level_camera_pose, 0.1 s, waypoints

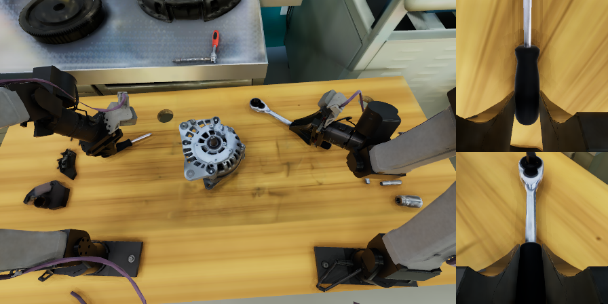R 186 516 316, -78 21 59, 59 -6 80, 24. L -346 512 247, 27 94 20, 49 4 -87, 25. Camera 541, -2 91 41, 100 3 0
R547629329422521559559494580024 L414628312527594520549504413025

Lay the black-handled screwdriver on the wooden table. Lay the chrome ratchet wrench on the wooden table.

R547633326422527557559501581000 L414628312527594519548504412000
